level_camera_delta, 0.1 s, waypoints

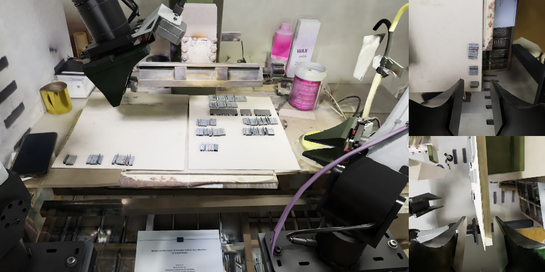R 247 405 525, -84 13 53, 10 99 -8, 36. L -129 255 457, 36 93 -2, 0 -2 -100, 36. Camera 416, 3 60 80, 100 -4 0

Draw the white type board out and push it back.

R485505500491495505499 L504502502500500500499
